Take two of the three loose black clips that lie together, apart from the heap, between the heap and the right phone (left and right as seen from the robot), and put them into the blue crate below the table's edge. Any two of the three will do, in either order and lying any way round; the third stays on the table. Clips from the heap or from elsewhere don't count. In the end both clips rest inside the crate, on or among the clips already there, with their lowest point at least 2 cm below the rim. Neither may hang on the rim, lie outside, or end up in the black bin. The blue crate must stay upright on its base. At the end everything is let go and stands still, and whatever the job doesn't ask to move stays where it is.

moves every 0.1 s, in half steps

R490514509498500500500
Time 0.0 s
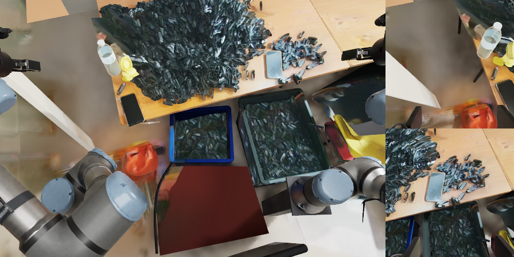C568 R634671386495586551600502505088 L368675377497588548600502504088

R480528519494502499500
R463552535490502500488
R451572548485504499488
R434596562481504498477
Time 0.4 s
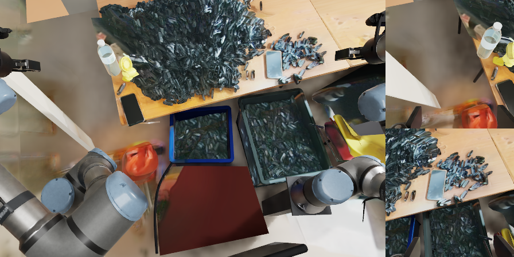C568 R631675389495587549600503505088 L368675377497588548600502504088

R422614573477504499477
R412628582475506498471
R407636587473506498479
R404640590471506498472
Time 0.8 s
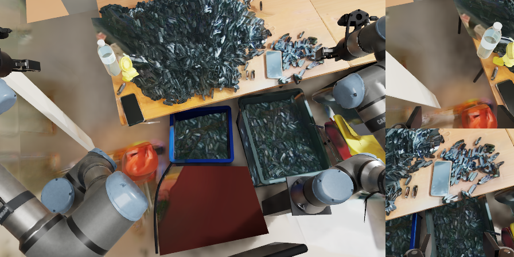C568 R621691399497592539600502502062 L368675377497588548600502504088

R404642590471506498479
R402642590471506500472
R402640592471506500478
R402640592471506500481
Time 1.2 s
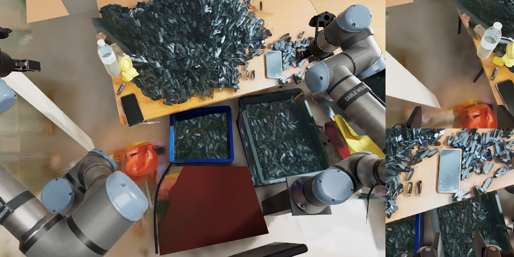C568 R609708410498596527600502499041 L368675377497588548600502504088

R402640592471506498488
R402642592471506498492
R402644592471506498500
R404646590473506498500
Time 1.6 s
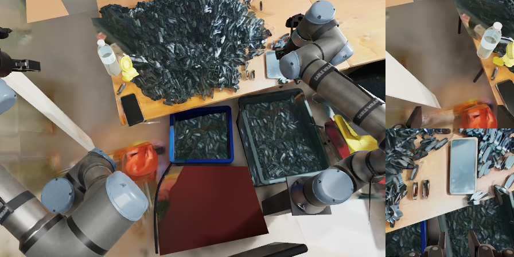C568 R598725421500599515600501497031 L368675377497588548600502504088

R405648587473506500500
R410652582473506500500
R413656579475506499500
R425652568482504500500
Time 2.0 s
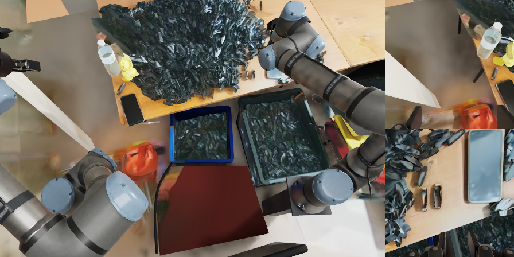C568 R587743431500600504600500494031 L368675377497588548600502504088

R438646559487502499500
R453628544494502499500
R464614533
R476590522
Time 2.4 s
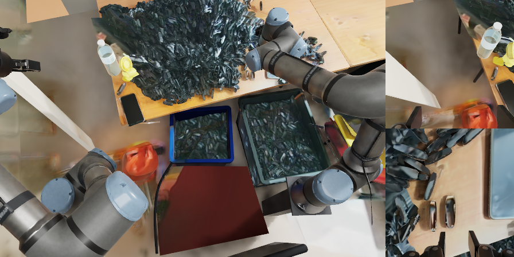C568 R580759437500600500600500493031 L368675377497588548600502504088

R485572514
R491548506
R495532503
R498518500
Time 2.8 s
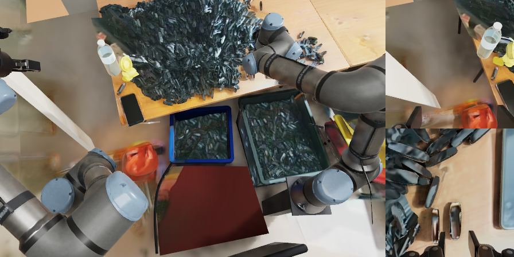C568 R579765438500600500600500493031 L368675377497588548600502504088

R498510500
R498506500
hold
hold
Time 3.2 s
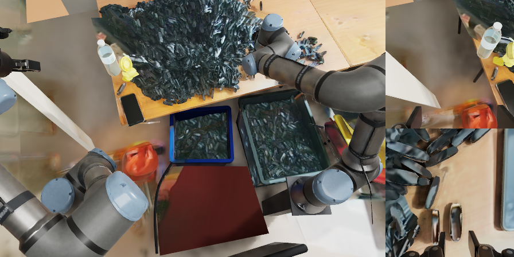C568 R579766438500600500600500493031 L368675377497588548600502504088

hold
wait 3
R505516503
R510532508498502500500
R512548508
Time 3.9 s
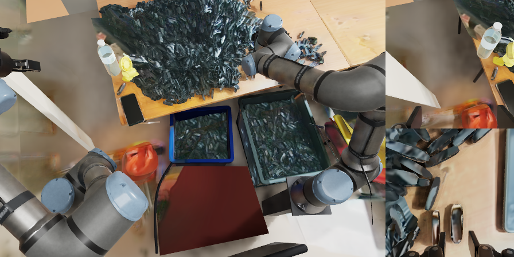C568 R579768439500600500600500493031 L368675377497588548600502504088

R512558506
R509556502
R506550501
R504538499
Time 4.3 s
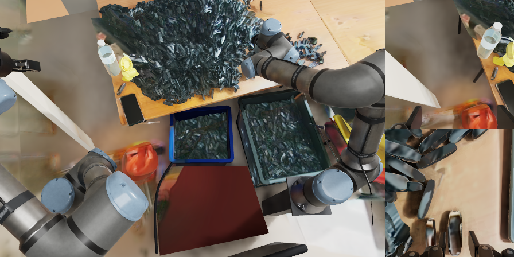C568 R580774439500600499600500492031 L368675377497588548600502504088

R504530499
R502520500
R502512500
R502506500500500500469
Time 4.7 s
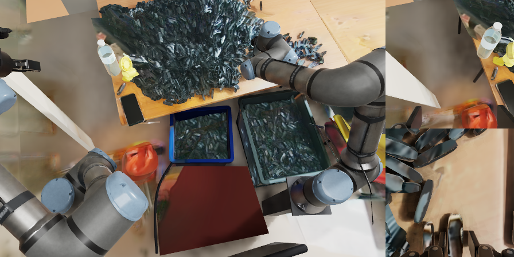C568 R580777439500600499600500492031 L368675377497588548600502504088

R502504500500500500469
R502502500500500500469
hold
R502502498500500500476
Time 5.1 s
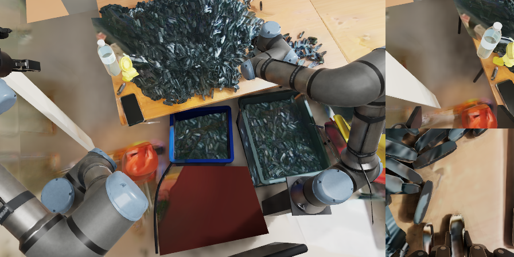C568 R580777440500600500600500492017 L368675377497588548600502504088

R503496497500500500483
R503496497500500500483
R503496497500500500483
R503496497
R502496498
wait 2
R500484500
R500472500
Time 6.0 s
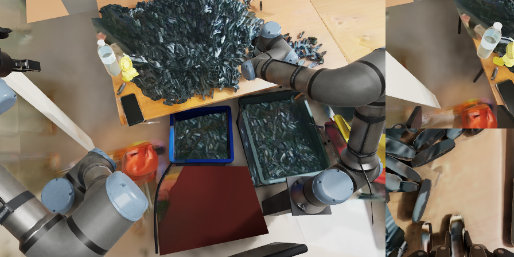C568 R580777439500600500600500492017 L368675377497588548600502504088

R500450500
R498432502
R498424502
R500422500
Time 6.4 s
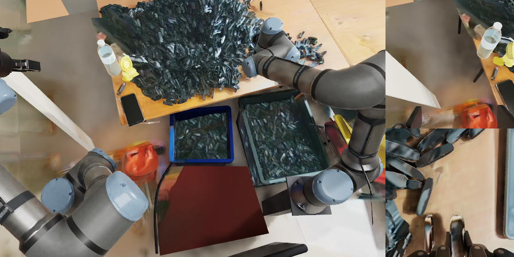C568 R581771439500600499600500492017 L368675377497588548600502504088

R500438500
R500456500
R498472500
R498482500
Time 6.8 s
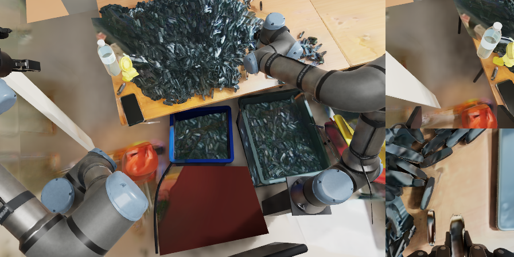C568 R581766439500600499600500492017 L368675377497588548600502504088

R498488500
R498492500
R498496500
hold
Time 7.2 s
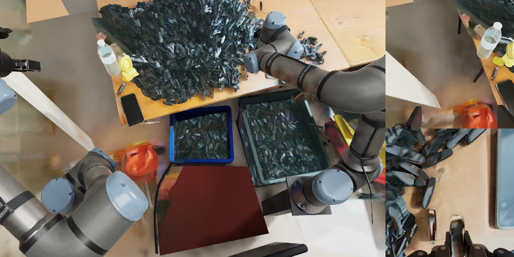C568 R581764439500600500600500492017 L368675377497588548600502504088

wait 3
R499492486
R497482470
R484472440
R473464418
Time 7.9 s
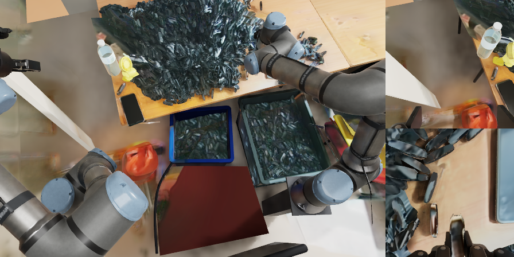C568 R580762435500600500600500492017 L368675377497588548600502504088

R450468390502500500490
R432472372
R415480360
R403488354504500499490
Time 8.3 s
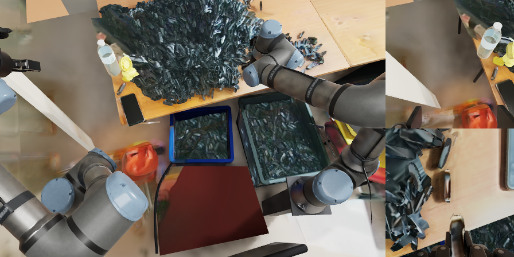C568 R572758421500600501600500492017 L368675377497588548600502504088

R394494352
R392498350
R388500349504500499490
R388502349
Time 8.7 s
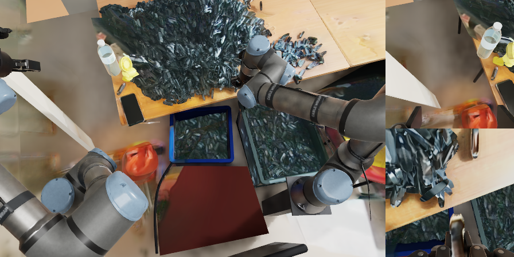C568 R560758406500600502600500492017 L368675377497588548600502504088

R386514352504500499490
R387528356
R390558367504500501490
R394582378
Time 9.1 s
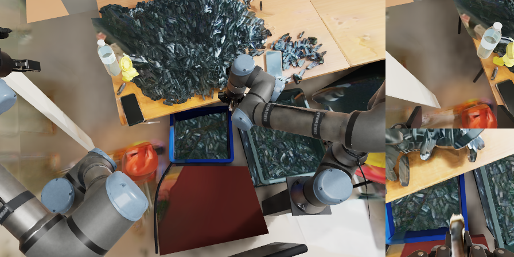C568 R544761386500600504600500492017 L368675377497588548600502504088

R405612399504500501490
R413636415
R426656435504500499490
R435668449
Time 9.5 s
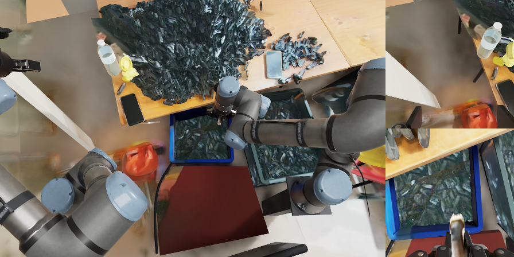C568 R533776376500600506600501492017 L368675377497588548600502504088

R445676465503500497490
R453682476
R460686487503500497490
R466688493
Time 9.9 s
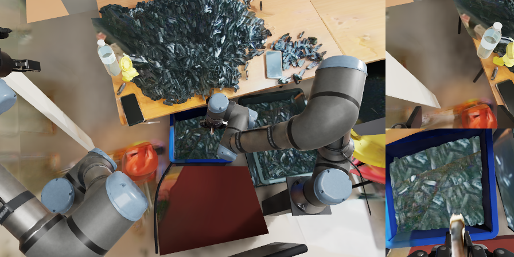C568 R526797373500600507600500492017 L368675377497588548600502504088

R469690499
R470690503
R472692504
R473692506
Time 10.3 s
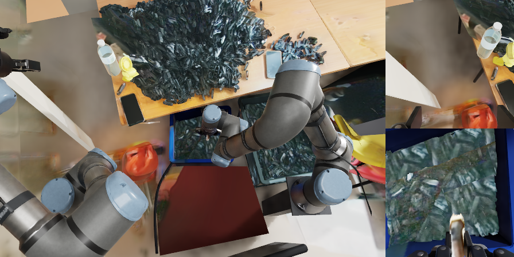C568 R522819373501600508600500492017 L368675377497588548600502504088

R475688506
R475686506
R477672505
R479660505
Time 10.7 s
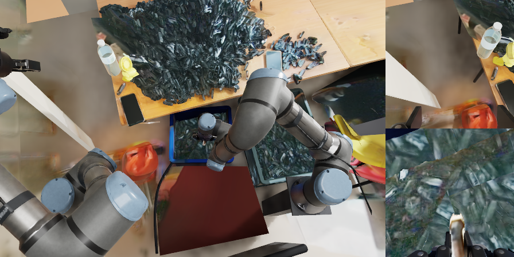C568 R519841374501600508600500492017 L368675377497588548600502504088

R482638504
R484620504
R488600503
R490584502
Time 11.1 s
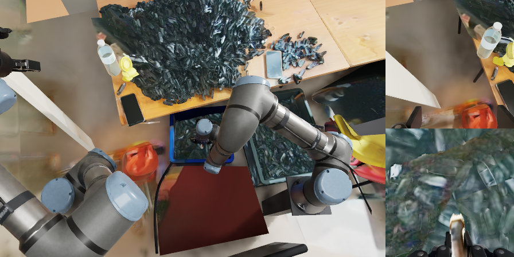C568 R516856374501600508600500492017 L368675377497588548600502504088

R494566501
R496554501
R498540500
R500532500
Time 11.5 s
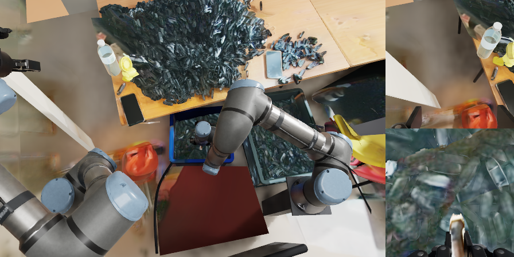C568 R515862375501600508600500492017 L368675377497588548600502504088

R500522500
R502516500
R502510500
R504506499
